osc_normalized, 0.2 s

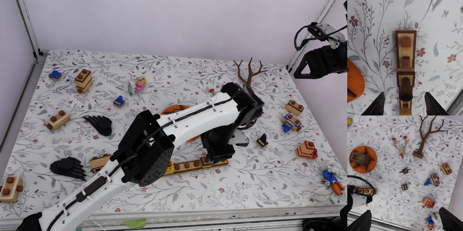R 333 -271 331, 41 12 -91, 28 -96 0, 95. L 230 -39 72, 0 0 -100, -99 -16 0, 55. Camera -122 206 699, 62 -18 -77, -10 -98 15

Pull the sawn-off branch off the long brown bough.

[0.000, 0.000, 0.000, 0.000, 0.000, 0.000, -1.00, -0.001, -0.008, -0.036, -0.007, -0.004, 0.000, -0.12]
